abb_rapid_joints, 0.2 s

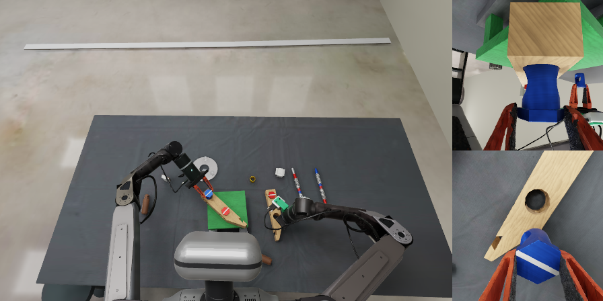R joints 25 123 -44 -23 -80 41, 337 -258 114, 12 9 -99, 61 -79 0, 32. L joints -29 166 -126 -45 87 -79, 442 68 173, -57 -58 -59, 71 -71 1, 36. Camera 52 -24 1212, 50 1 -87, -1 -100 -2
T_ROB_R: MoveAbsJ [25.4,122.9,-44.3,-23.3,-80.1,41.4], vmax, fine, tool0;
T_ROB_R: g_MoveTo 31.8;
T_ROB_L: MoveAbsJ [-28.8,165.7,-126.1,-45.5,87.2,-78.6], vmax, fine, tool0;
T_ROB_L: g_MoveTo 36.5;

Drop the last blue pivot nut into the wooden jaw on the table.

T_ROB_R: MoveAbsJ [25.5,124.4,-45.6,-23.6,-80.2,42.0], vmax, fine, tool0;
T_ROB_R: g_MoveTo 0.0;
T_ROB_L: g_MoveTo 0.0;
